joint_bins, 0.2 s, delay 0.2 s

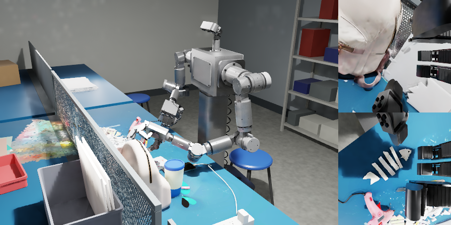R joints -98 74 -161 132 158 49 -6, 265 -99 74, 6 -23 -97, -88 -47 6, 32, tips -60 -70 134, -66 -108 131, -42 -126 131, -5 -90 65. L joints -84 -82 -89 87 -140 -44 -1, 556 286 154, 64 28 -71, 77 -19 62, 43, tips -58 84 128, -63 132 123, -41 159 128, -11 105 33. Camera 904 1675 855, -32 -88 -34, -94 34 0

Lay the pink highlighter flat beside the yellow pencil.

128 128 128 128 128 128 128 71 128 128 128 128 128 128 128 128 128 128 128 128 128 115 144 128 116 161 133 90 128 128 128 128 128 128 128 128 128 128 128 128
